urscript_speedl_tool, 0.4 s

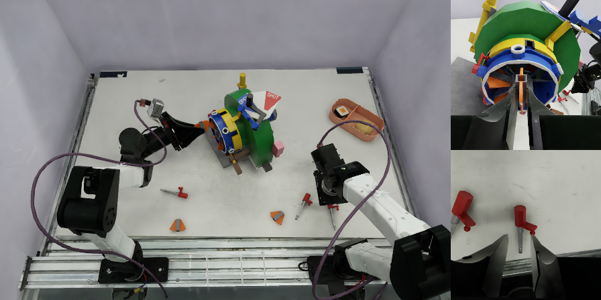R 303 912 356, 21 93 31, 97 -23 3, 28. L -96 764 524, 86 -15 50, 37 -49 -79, 11. Camera 971, -2 86 51, 100 2 0

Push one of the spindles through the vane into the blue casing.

speedl(in_tool([-0.002, 0.001, 0.000, 0.00, -0.01, 0.00]), a=5) # right
rq_move(172) # right
speedl(in_tool([0.000, 0.000, 0.001, 0.00, 0.00, -0.01]), a=5) # left
rq_move(255) # left
